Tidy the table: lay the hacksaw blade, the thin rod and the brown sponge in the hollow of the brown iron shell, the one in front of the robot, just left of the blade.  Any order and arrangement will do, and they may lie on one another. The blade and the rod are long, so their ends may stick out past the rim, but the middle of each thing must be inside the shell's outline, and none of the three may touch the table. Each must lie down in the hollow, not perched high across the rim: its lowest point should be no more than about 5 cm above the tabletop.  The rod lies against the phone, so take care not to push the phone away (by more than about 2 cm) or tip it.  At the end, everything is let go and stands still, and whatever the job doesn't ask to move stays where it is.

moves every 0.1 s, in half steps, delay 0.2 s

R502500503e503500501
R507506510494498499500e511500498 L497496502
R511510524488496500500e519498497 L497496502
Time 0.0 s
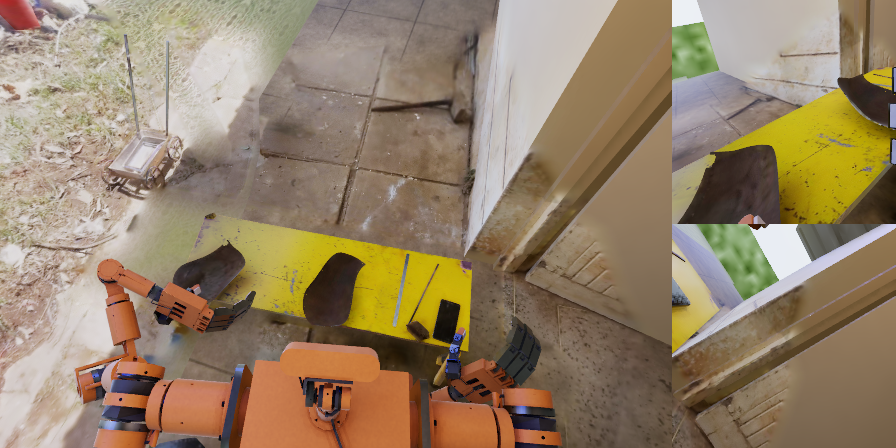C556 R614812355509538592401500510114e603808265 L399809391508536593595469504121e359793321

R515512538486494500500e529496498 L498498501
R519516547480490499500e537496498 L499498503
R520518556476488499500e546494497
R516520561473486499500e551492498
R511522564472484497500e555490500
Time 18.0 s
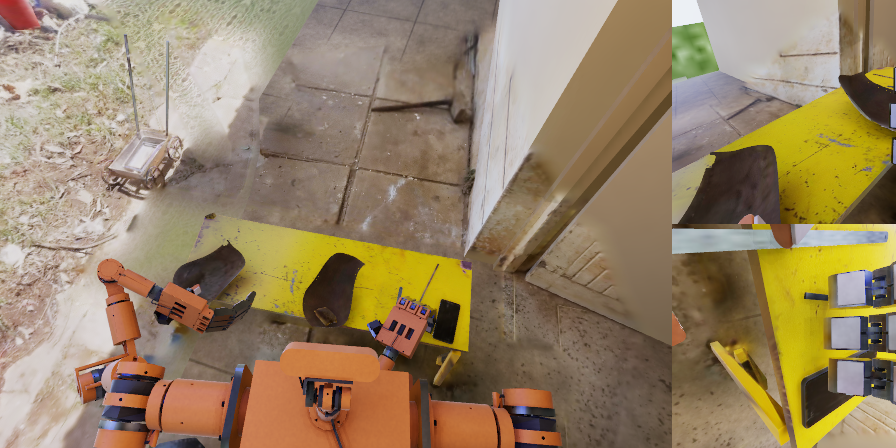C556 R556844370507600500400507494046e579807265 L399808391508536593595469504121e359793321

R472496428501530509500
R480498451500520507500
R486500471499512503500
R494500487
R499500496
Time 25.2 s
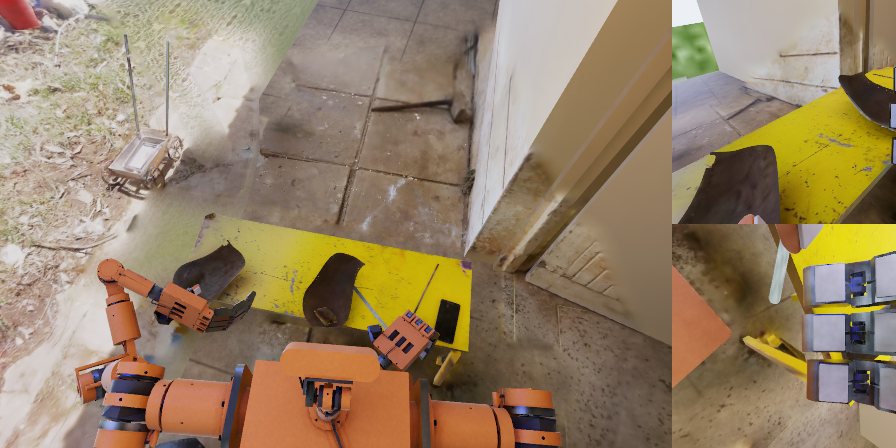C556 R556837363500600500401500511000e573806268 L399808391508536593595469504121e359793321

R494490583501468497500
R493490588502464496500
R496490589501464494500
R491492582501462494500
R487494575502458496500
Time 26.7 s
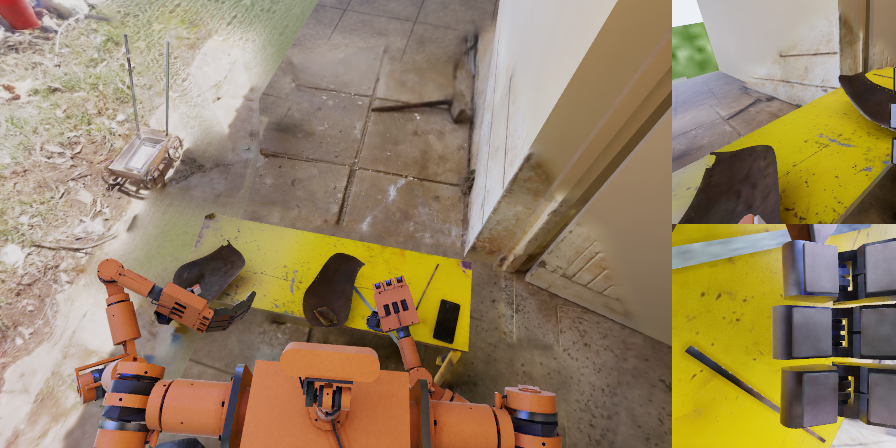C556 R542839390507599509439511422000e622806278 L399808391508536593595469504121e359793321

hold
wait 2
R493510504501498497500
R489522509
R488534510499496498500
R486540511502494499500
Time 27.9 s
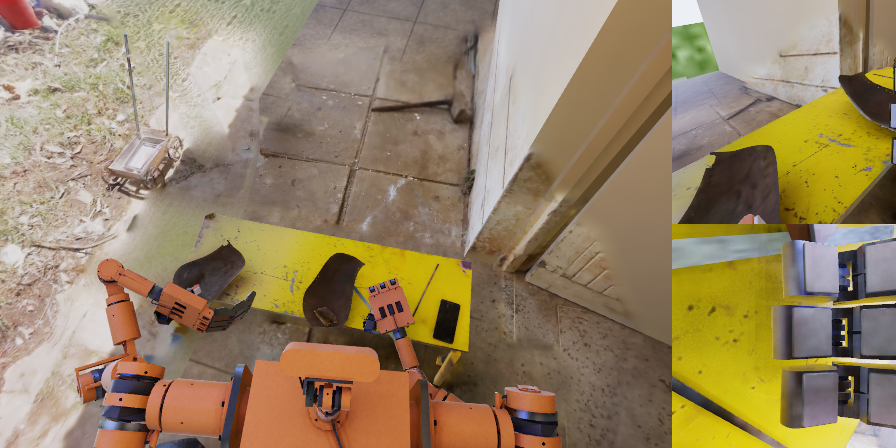C556 R539849391508599509443512419000e618807278 L399808391508536593595469504121e359793321

Re492502491
Re491502489
hold
hold
hold
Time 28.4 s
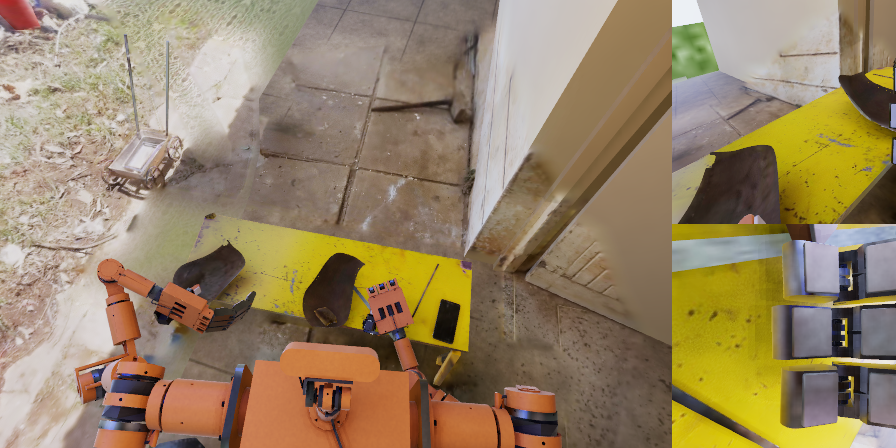C556 R539850392508599510443513419000e616807277 L399808391508536593595469504121e359793321

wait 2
R499502498497500499500
R500504500
R504504502498504501500
R507502503500508500500
R512502504500514500500e466506477
R516502506500518500500e458508475
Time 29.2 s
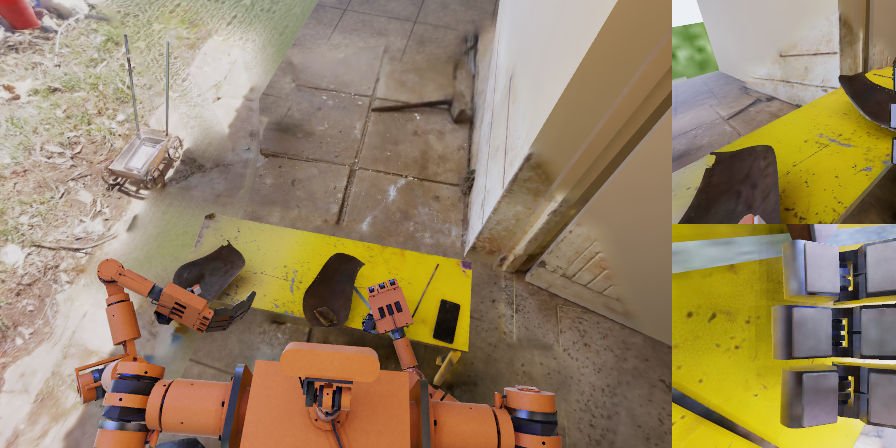C556 R539850392508599509441512420000e614808276 L399808391508536593595469504121e359793321

R518502505500520500500
R517500508500520500500
R519500507500518500500
R516500506498518501500
R518502505500520500500
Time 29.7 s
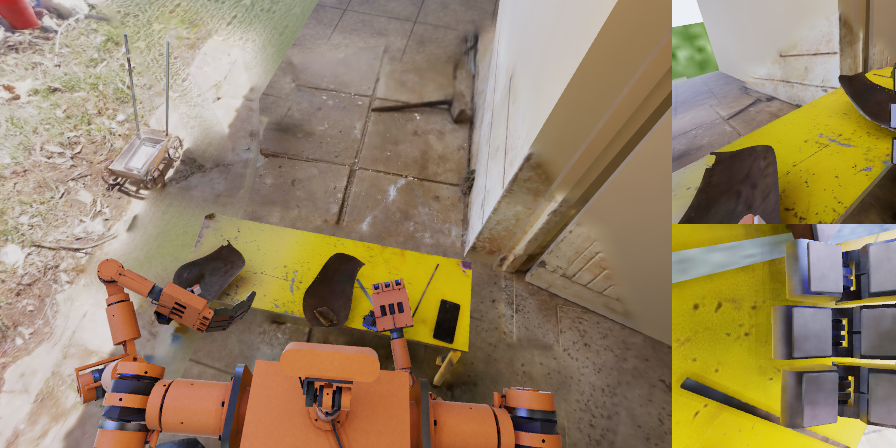C556 R543850394509599507429511431000e605809273 L399808391508536593595469504121e359793321

R518502505500520500500
R519500504500520500500
R517500504500520500500
R519502504500520500500
R519500504500518500500
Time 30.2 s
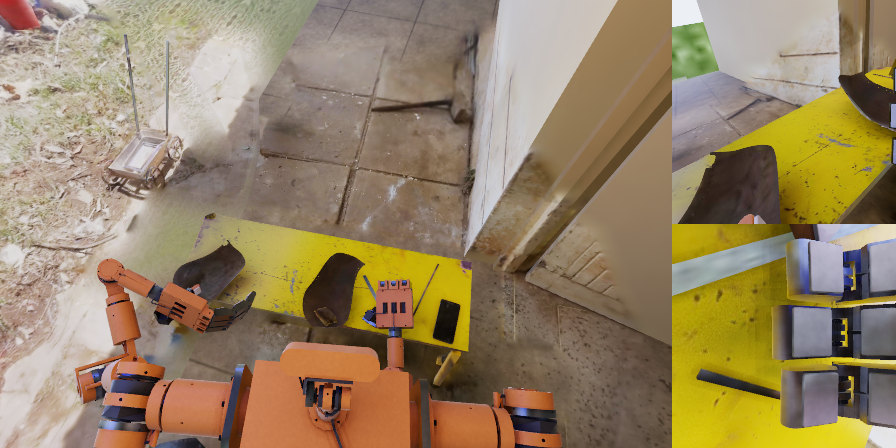C556 R548850395510599505417511445000e596809272 L399808391508536593595469504121e359793321

R519500504500518500500
R518502502500520500500
R518500502500520500500
R518500502499520498500
R518500502499520498500
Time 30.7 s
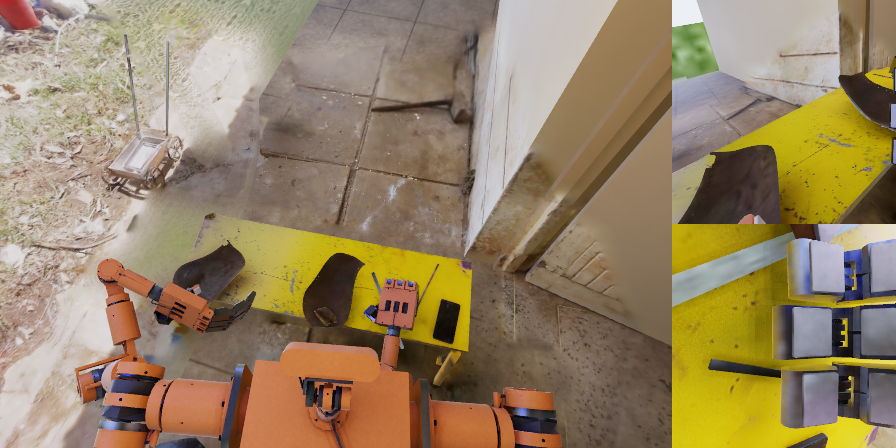C556 R553850396510599504409511460000e588809274 L399808391508536593595469504121e359793321

R518500502500520500500
R516500502500516500500
R513500501500512500500
R507500500500506500500
hold
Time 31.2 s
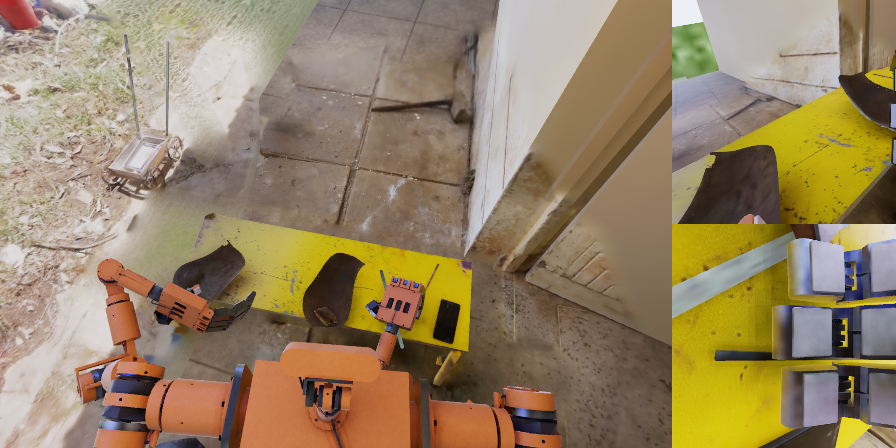C556 R557850397511599502404511474000e581808277 L399808391508536593595469504121e359793321

hold
hold
R497502492
R492502484500504500500
R483502470500506500500
R476502459498508501500
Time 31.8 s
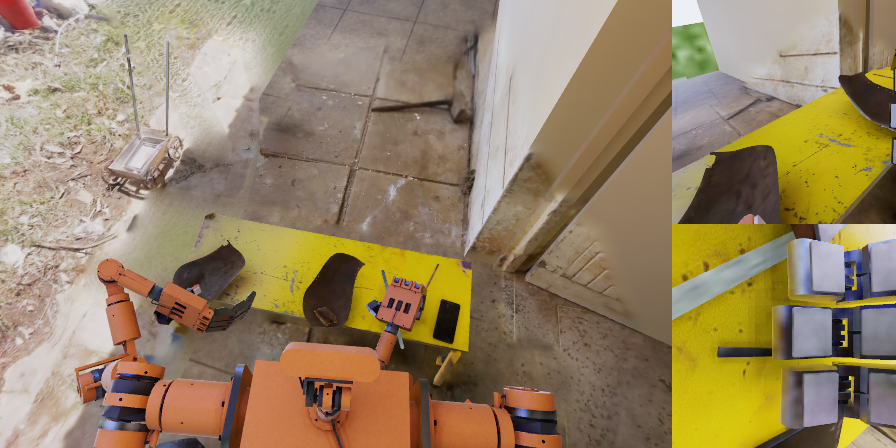C556 R558850396511599502403511477000e579807276 L399808391508536593595469504121e359793321

R471502452498508501500
R471502452500508500500e483496492
R472502454500508500500e485496495
R472504454500508500500
R482502464500506500500
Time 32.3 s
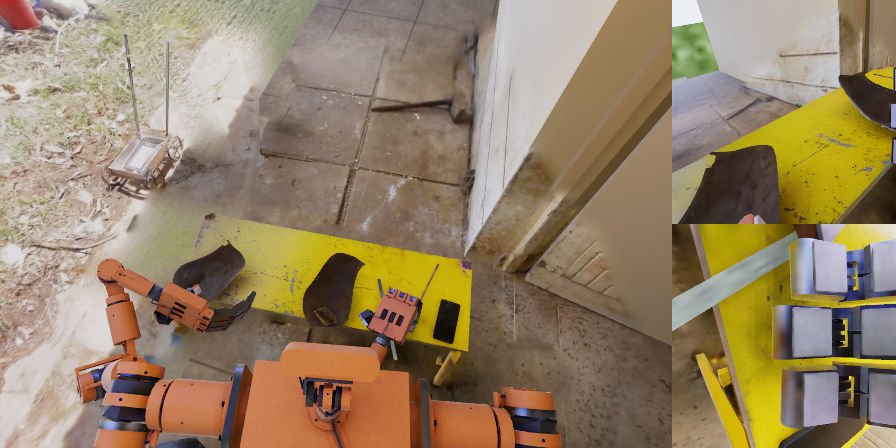C556 R551851384511599501402511483000e573806273 L399808391508536593595469504121e359793321

R488502477
R493502490
R499502496
hold
hold
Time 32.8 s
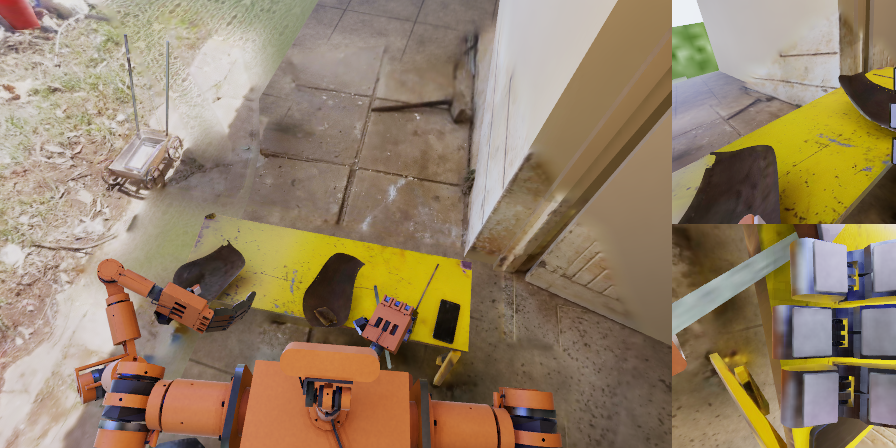C556 R548851379511599501402511486000e570805271 L399808391508536593595469504121e359793321

hold
R501490497
R501480497
R499468491499502503538
R498460487499504503538
R498472471501508504516e503500491
R498486456502512506500e501500490
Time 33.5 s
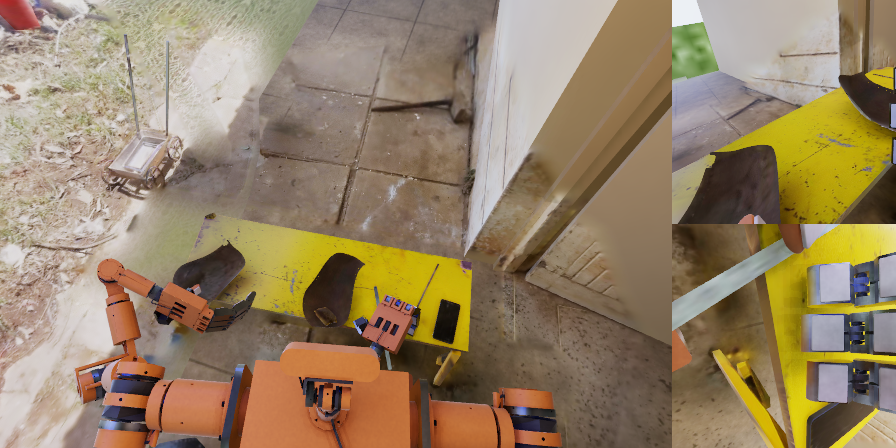C556 R548845377511599499401511487041e570805269 L399808391508536593595469504121e359793321

R496496436503516508500
R496498421502520511500
R495498422502520511500
R497498430501520509500
R497500452500512507500
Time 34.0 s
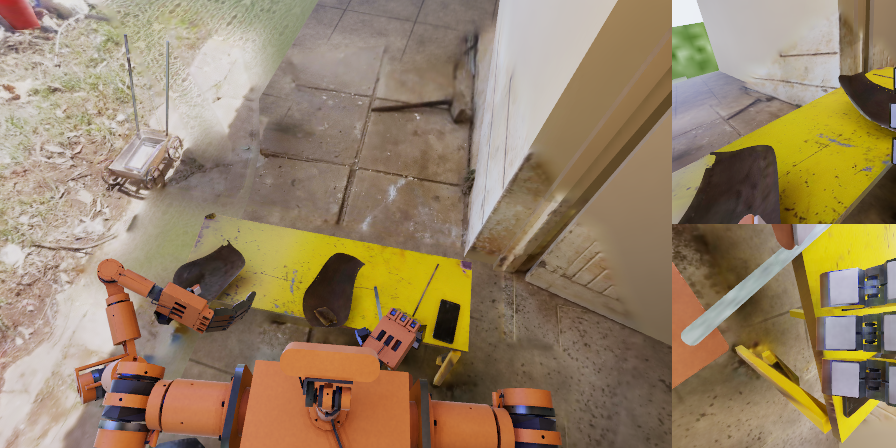C556 R547844360503600500400503502038e568803263 L399808391508536593595469504121e359793321

R498500471501508504500
R498500487
hold
hold
hold
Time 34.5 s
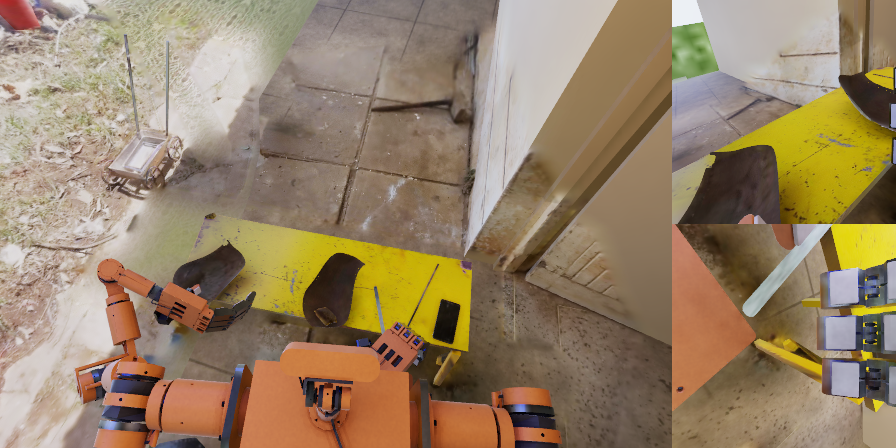C556 R547844353499600500400499509038e564801259 L399808391508536593595469504121e359793321

R500506500
R498514501502498499500
R498522501
R500528500
R500526500
R500520500
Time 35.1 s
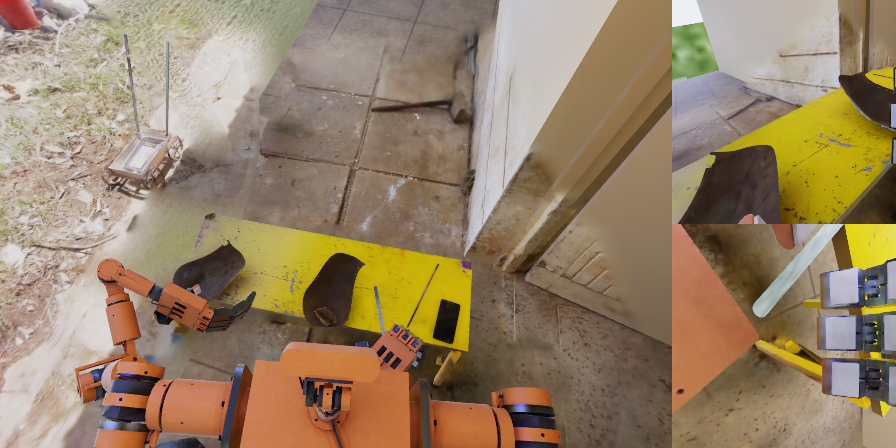C556 R547849353500600500400500508038e564801260 L399808391508536593595469504121e359793321

R500510500
hold
hold
hold
hold
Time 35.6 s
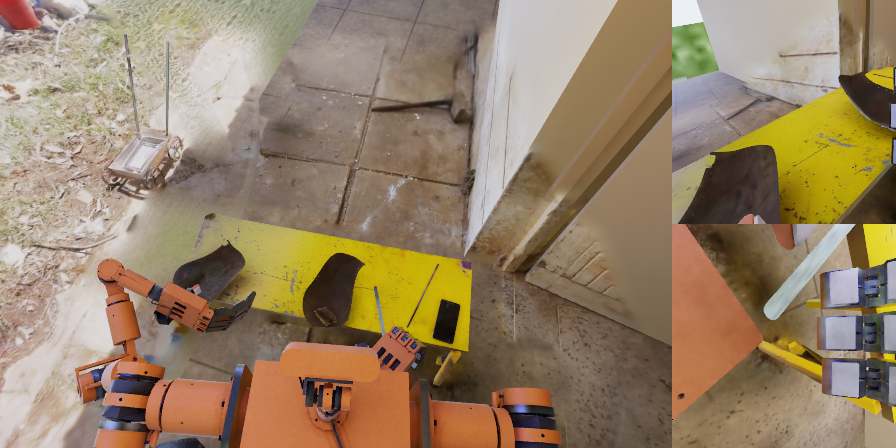C556 R547851352500600500400500508038e564801261 L399808391508536593595469504121e359793321

R502498499500500500492
R500496500498502501492
R500498500498502501496
R500498500500500500495
hold
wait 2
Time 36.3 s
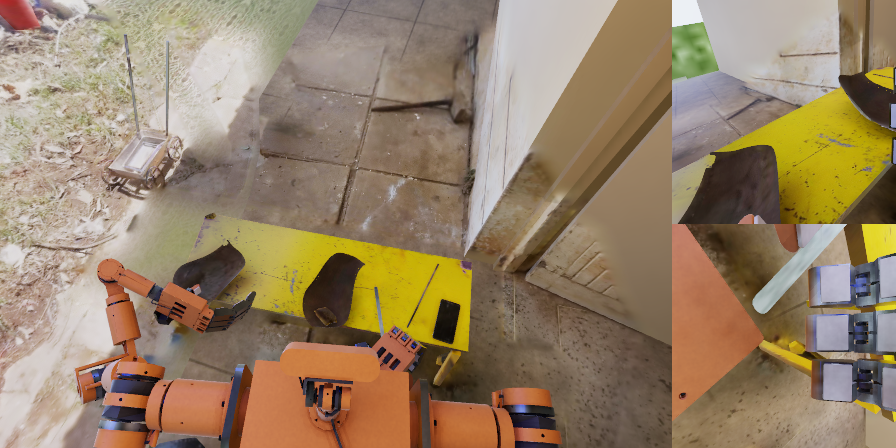C556 R546851352500600499400500509025e563801261 L399808391508536593595469504121e359793321

hold
hold
hold
R500500500500500500496
hold
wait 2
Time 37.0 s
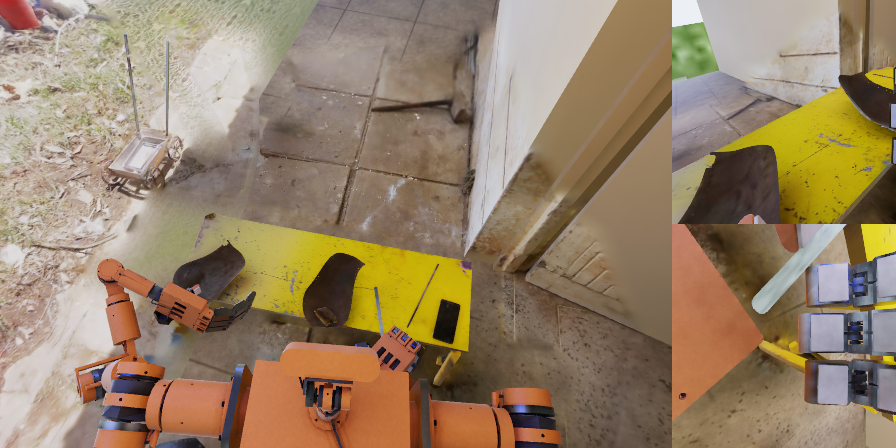C556 R546851352500600500400500509021e563801261 L399808391508536593595469504121e359793321

hold
hold
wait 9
R500500500500500500494
R500500500500500500494
hold
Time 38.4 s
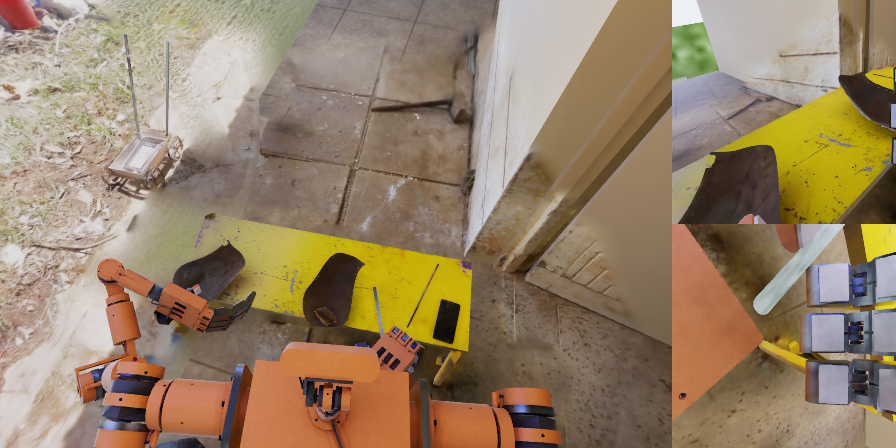C556 R546851352500600500400500509013e563801261 L399808391508536593595469504121e359793321

hold
hold
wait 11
R501490502
R500480500
R499466503
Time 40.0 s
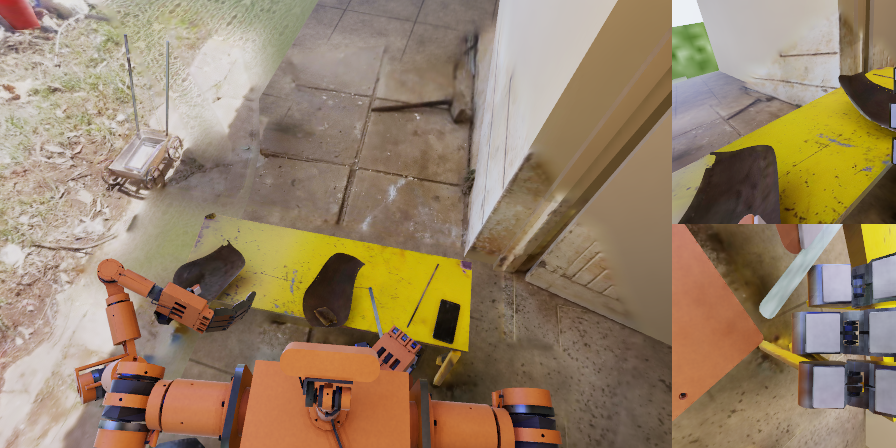C556 R546850353500600499400500509013e563801261 L399808391508536593595469504121e359793321

R499456506
R490462521506500501500
R484474534511500502500
R482480545513500501500
R477480553513500501500
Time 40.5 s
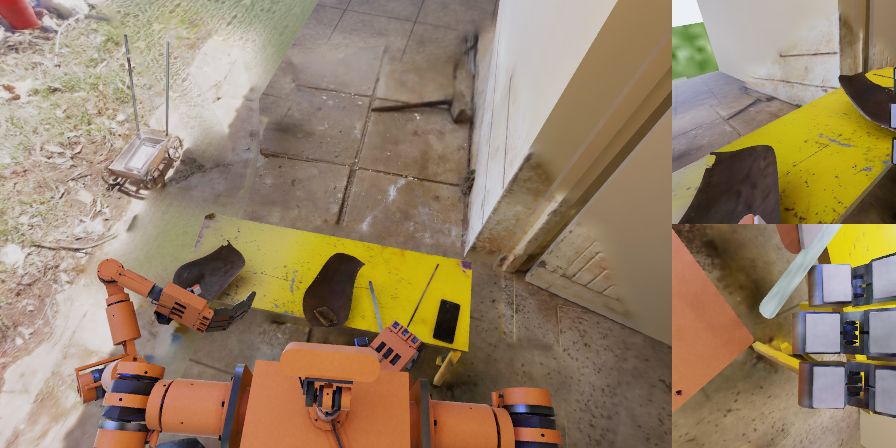C556 R545842356499600503400499509013e563801262 L399808391508536593595469504121e359793321

R483486540508500502500
R490490525506500501500
R496496512e500502519
Re503502512
hold
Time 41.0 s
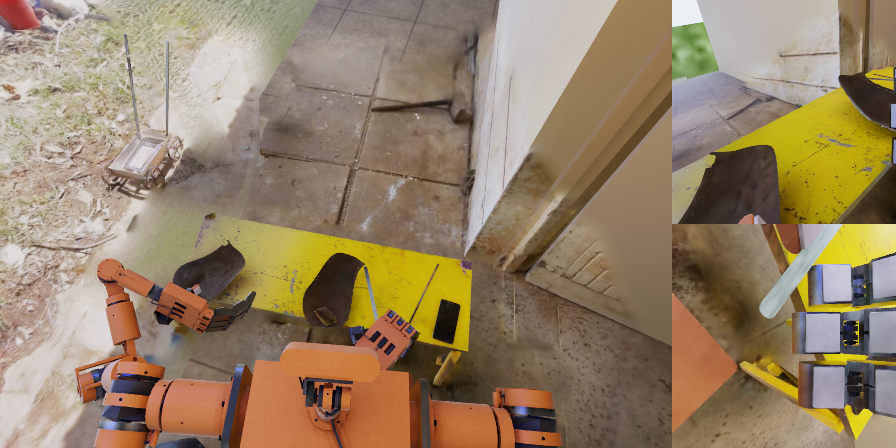C556 R541838365498599510400497509013e560801268 L399808391508536593595469504121e359793321

hold
hold
R511498498
R521496499
R529490500
R531482504503498501500
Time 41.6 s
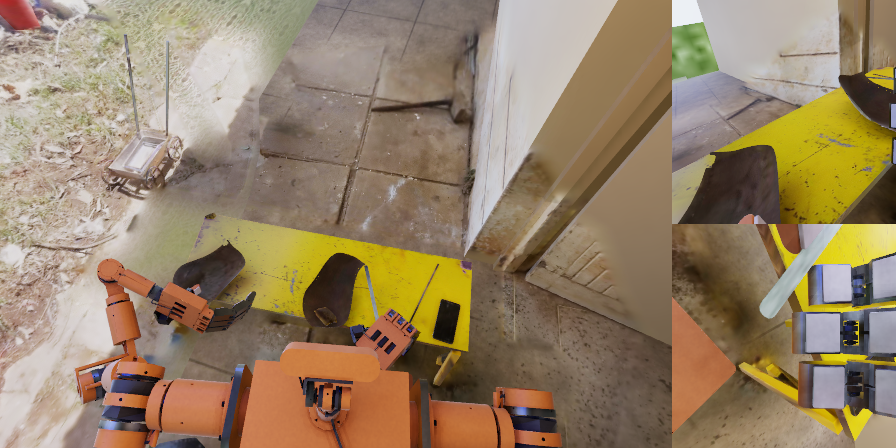C556 R543837366498599511400497508013e562802269 L399808391508536593595469504121e359793321

R520464516510494501500
R508452523512492500500
R498450530512486500500
R492454532512482500500
R479472533509476496500
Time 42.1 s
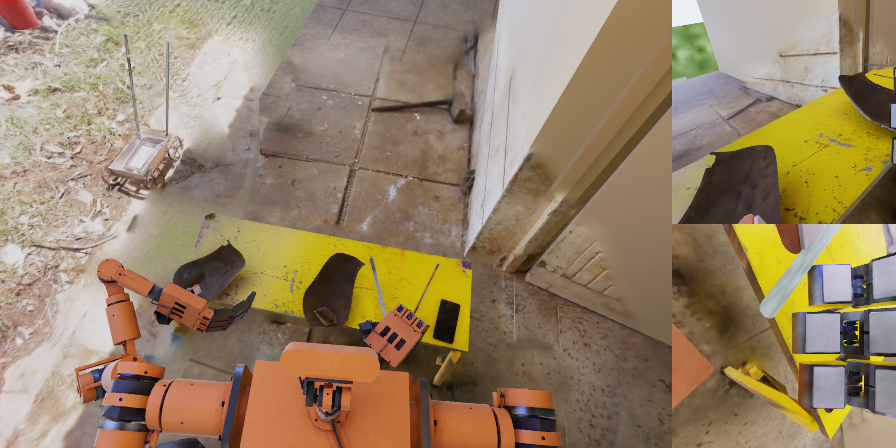C556 R547828370496598517400496502013e570805268 L399808391508536593595469504121e359793321

R466488536506468494500
R455496541503460491500
R449500543505456490500
R449504538506454487500
R452506533505452482500e558508498
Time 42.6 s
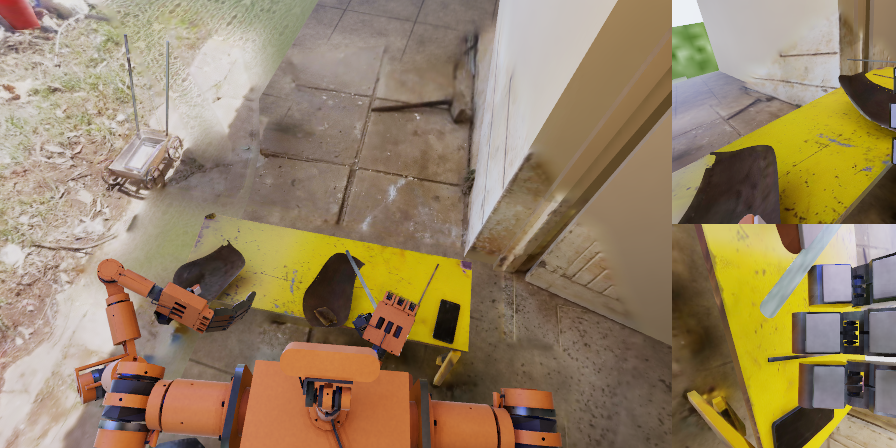C556 R537824379496597522404502471013e582808269 L399808391508536593595469504121e359793321

R456508521504450481500e563506490
R462508515505452478500
R466516503503452475500
R469518496503450475500
R474516493503454475500e569494507
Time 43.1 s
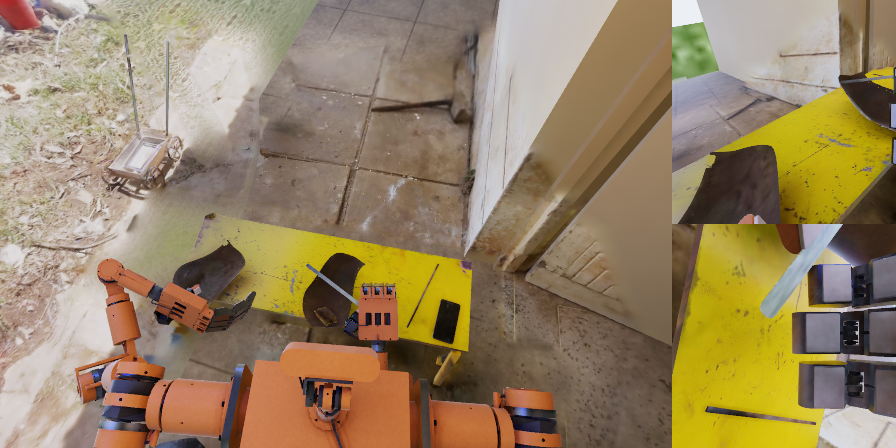C556 R525826384503597526428520433013e599809272 L399808391508536593595469504121e359793321

R476516492503456475500e557492506
R482516495504466481500
R491520497503476486500
R496528501502486492500e513498508
R497538499501494494500e496502498
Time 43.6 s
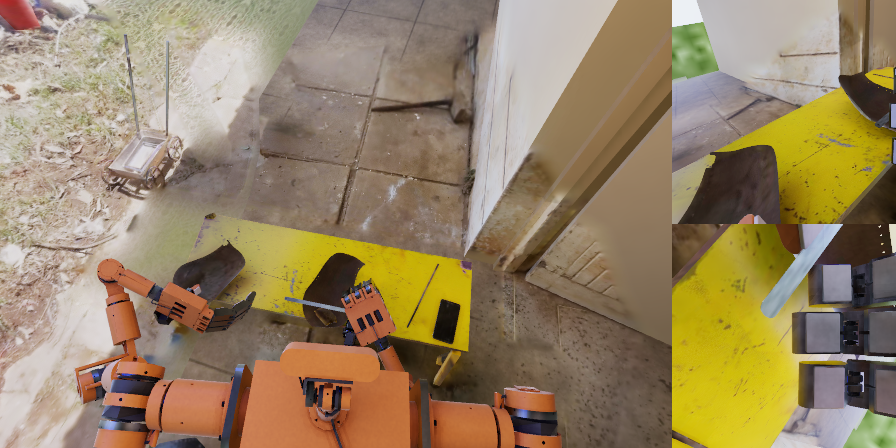C556 R519830383510595531460532414013e613808276 L399808391508536593595469504121e359793321

R500534500
R500526500
R500514500
Re490502488
Re491502487
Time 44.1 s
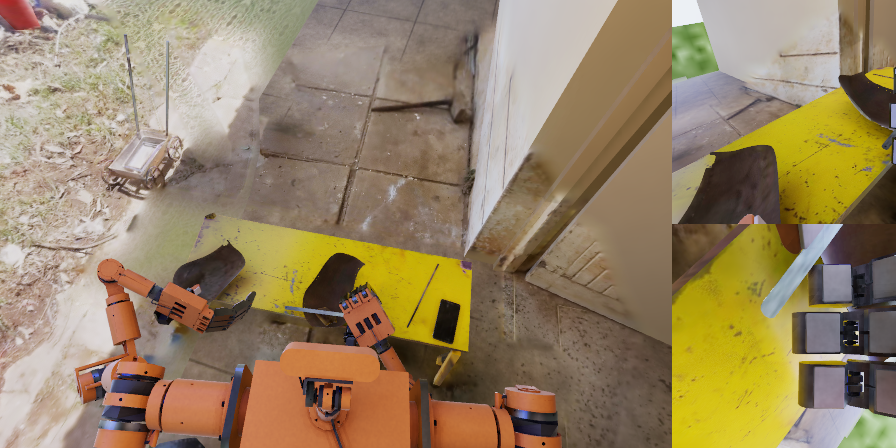C556 R519838383511594531463533413013e614808278 L399808391508536593595469504121e359793321

hold
hold
hold
hold
hold
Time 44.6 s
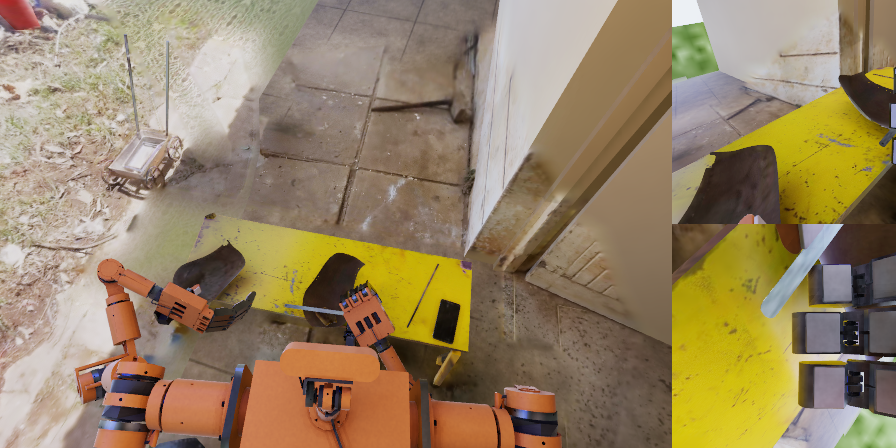C556 R519836383511594532463534414013e613808277 L399808391508536593595469504121e359793321

R500500500500500500526
R500500500500500500526
R501500502500500500507
hold
hold
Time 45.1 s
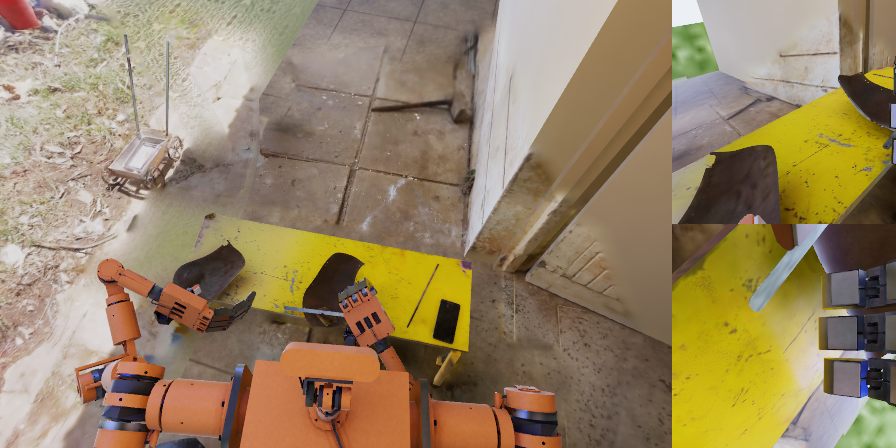C556 R519837383511594532463534414036e613808277 L399808391508536593595469504121e359793321

hold
hold
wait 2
R501486497
R501474497
R502458499
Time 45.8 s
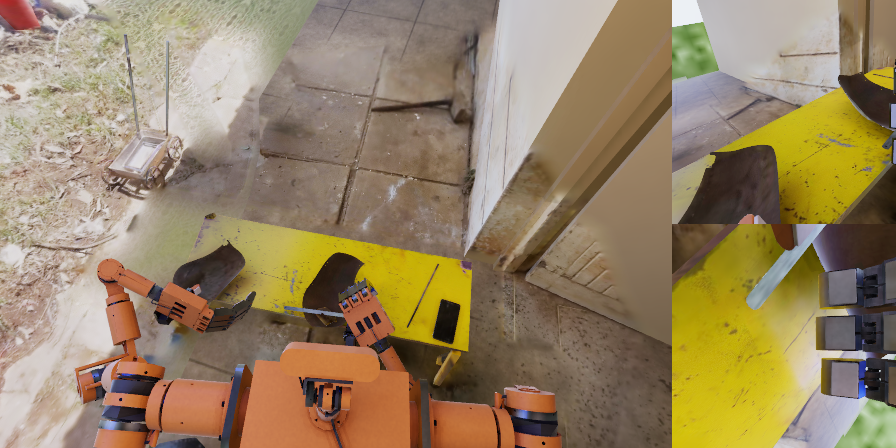C556 R519836383512594532463534413038e613808276 L399808391508536593595469504121e359793321

R504446499498502501500e479502456
R518460510498510504464e469502456
R530482521497516502464
R547496539498524504500
R563502552496532505500
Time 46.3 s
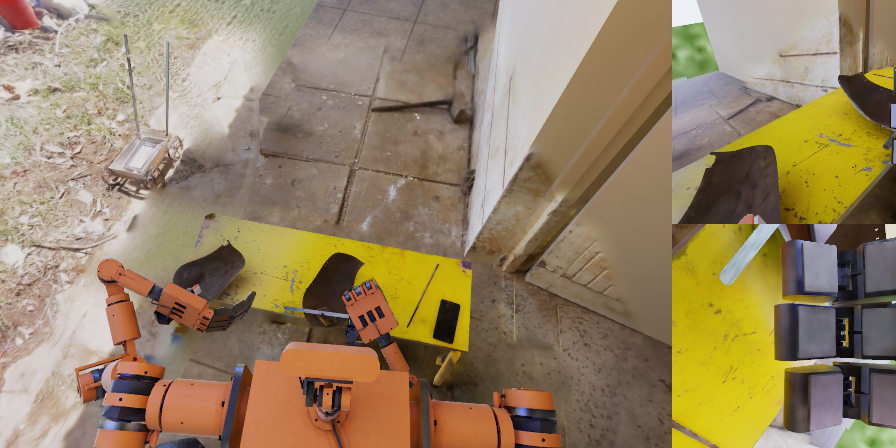C556 R523826385513594530458533416000e607808269 L399808391508536593595469504121e359793321

R569504558494536506500
R569506558494536506500
R570506557494536506500e449500514
R571504554495536508500e451500520
R570508545495538508500
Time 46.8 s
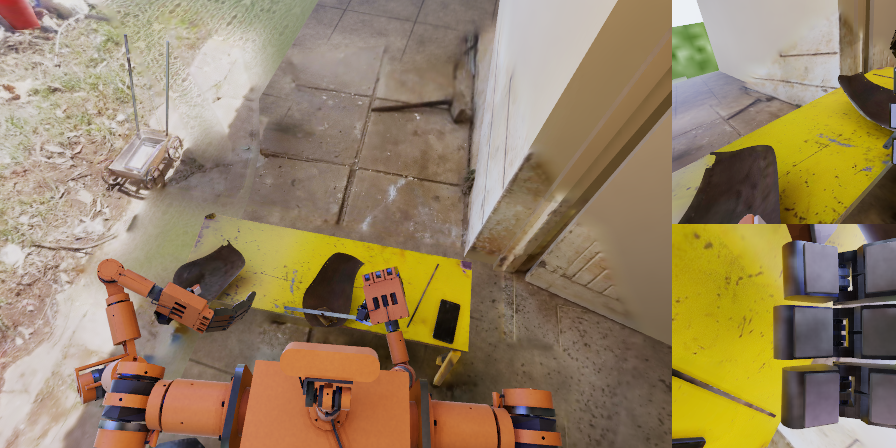C556 R540828399517596521432527432000e595809268 L399808391508536593595469504121e359793321

R574512537495540508500
R575516523495542508500
R575518513494544506500
R570520497493542507500
R571522487495542508500e469494522
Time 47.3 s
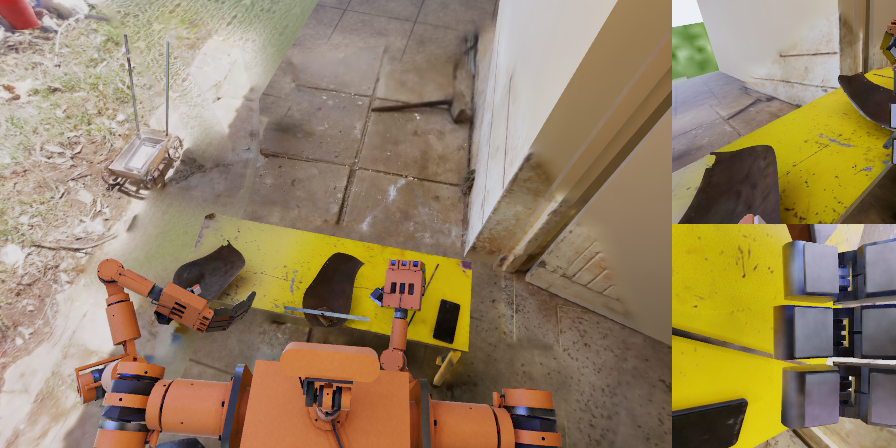C556 R560832408517598510410519460000e582807272 L399808391508536593595469504121e359793321

R570526479495544508500e479494526
R569526474494544506500
R560524475494538506500
R556522476496534505500
R537514483498524504500e502500525
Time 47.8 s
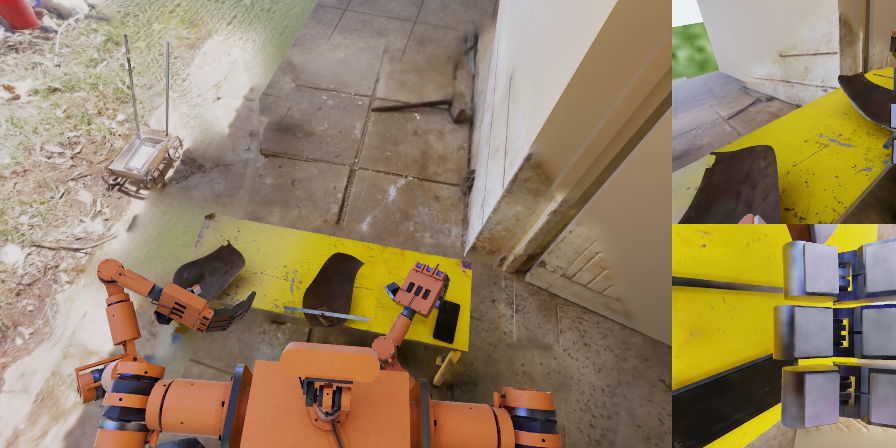C556 R578839402513599499401513496000e574805277 L399808391508536593595469504121e359793321

R522508490499514503500e512502523
R509504499501506502500
R504502499
hold
hold
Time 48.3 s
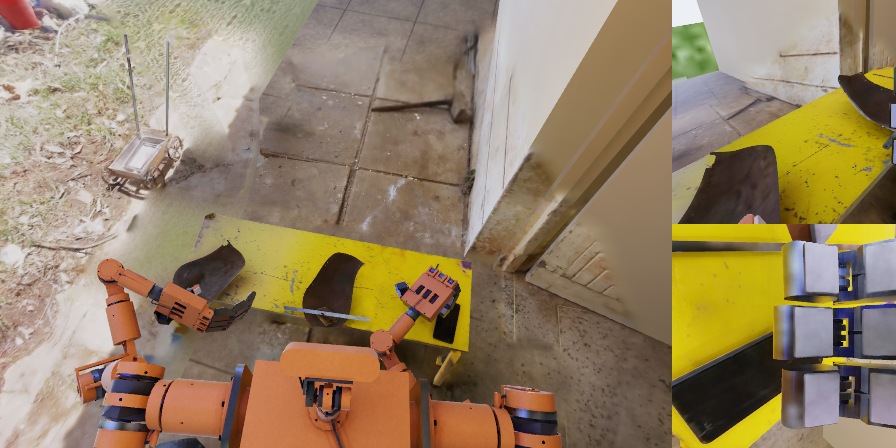C556 R584841400510599497401511508000e573805282 L399808391508536593595469504121e359793321

hold
R507504510
R511510521
R524518544
R534522559497502499500
R527524549e526496562
R516526532e525496546
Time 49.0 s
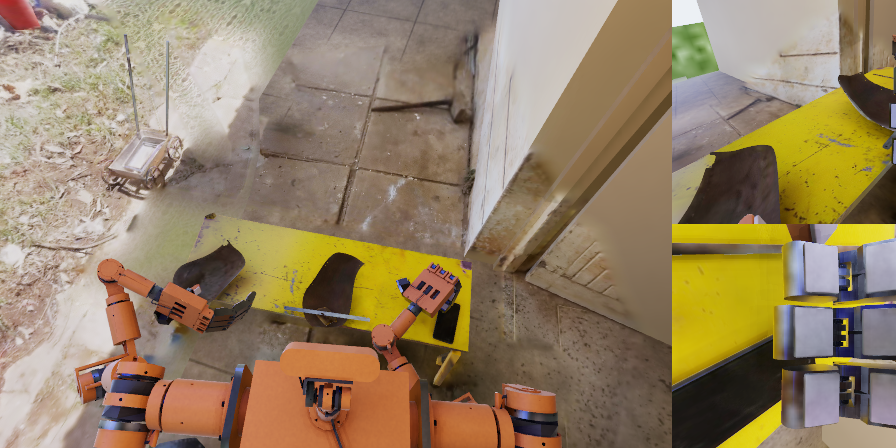C556 R588845408511599496401511509000e574804288 L399808391508536593595469504121e359793321

R510526515
R505524504
R500520500
R500516500
R500508500
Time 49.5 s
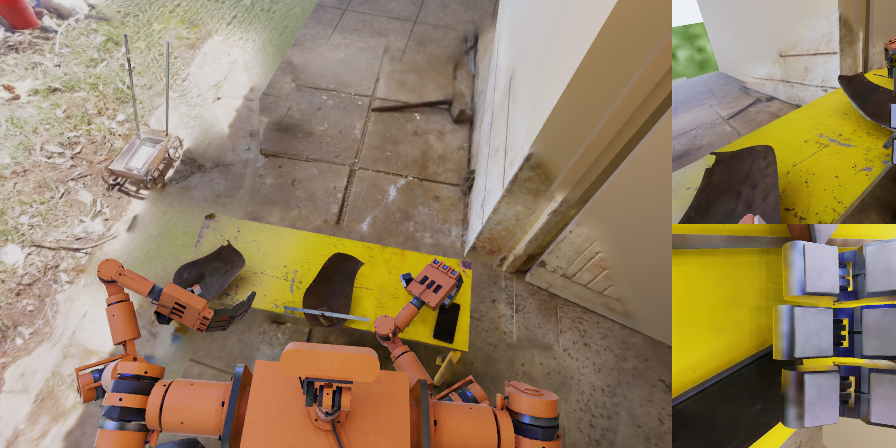C556 R591850413511599497401511510000e577804296 L399808391508536593595469504121e359793321

R500504500
hold
hold
R495502489
R490502480
R478504459
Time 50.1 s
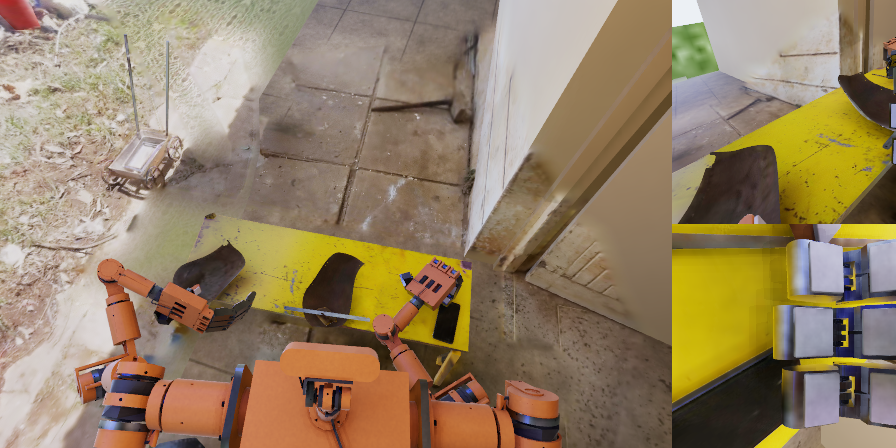C556 R591850413511599497401511510000e577804295 L399808391508536593595469504121e359793321

R469504441
R458504425
R452504415e500510445
R449504411e503508446
R451504410501500502500
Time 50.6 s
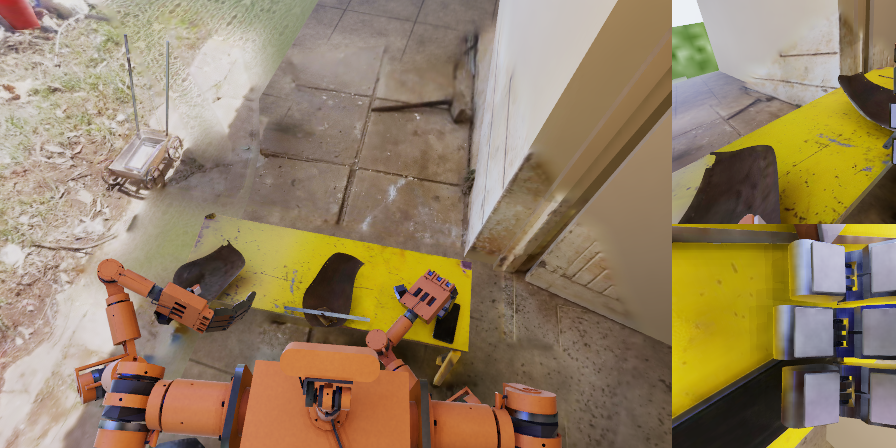C556 R581850397511599497401511510000e575805285 L399808391508536593595469504121e359793321

R458504420
R461504430
R474502453
R485502469e508504495
R493502485e512504507
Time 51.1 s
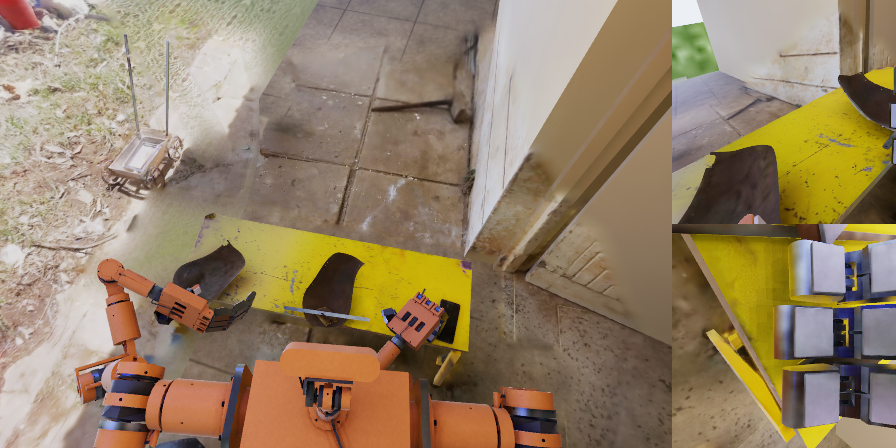C556 R571851379510600498401510510000e573806274 L399808391508536593595469504121e359793321

R498504497
hold
hold
hold
hold
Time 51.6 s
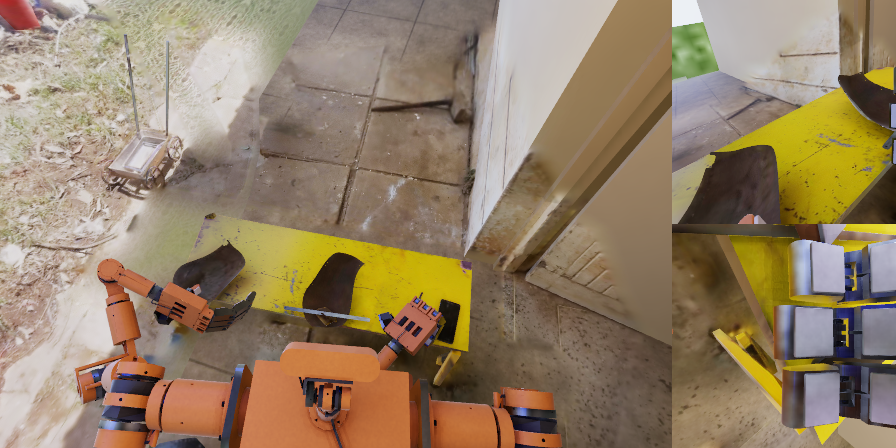C556 R570851377510600498401510510000e574806273 L399808391508536593595469504121e359793321

R501490497
R499480496
R498470489500500500540
R493460485501502502540
R481472471502504503519e502500492
R472488456503504505500e497500492
R455496438503506508500
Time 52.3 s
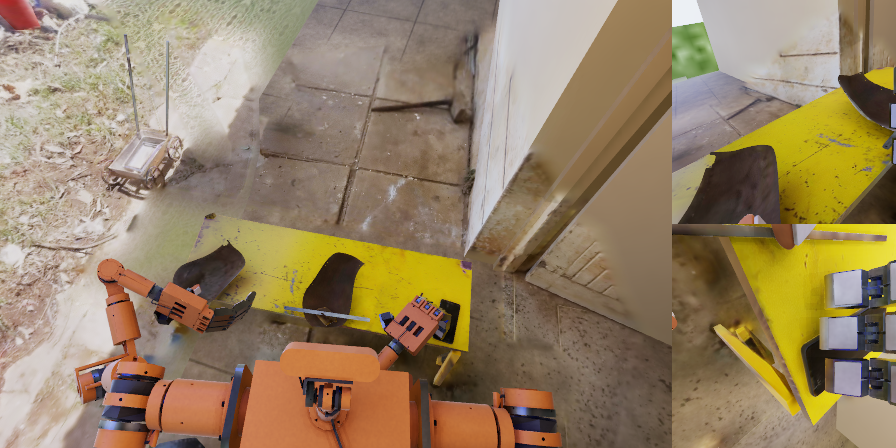C556 R569844373509600498401509511044e573806269 L399808391508536593595469504121e359793321

R447500422503510508500
R446500425504508509500
R452500433503506508500e474488479
R468500454502506506500e485494491
R480500473
